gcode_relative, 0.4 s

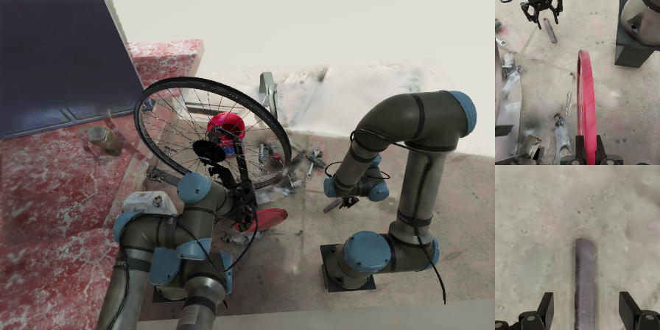R 314 -368 37, -15 25 -96, 85 52 0, 62. L 133 30 385, 8 -47 -88, -99 -17 0, 10. Camera -198 44 1245, 52 -1 -85, -6 -100 -2

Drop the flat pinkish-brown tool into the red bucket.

T1 G91 G1 X-2.1 Y2.8 Z-13.7 A0.3 B0.3 C-0.5 S62.3
T2 G91 G1 X0.0 Y0.0 Z0.0 A0.0 B0.0 C0.0 S0.2
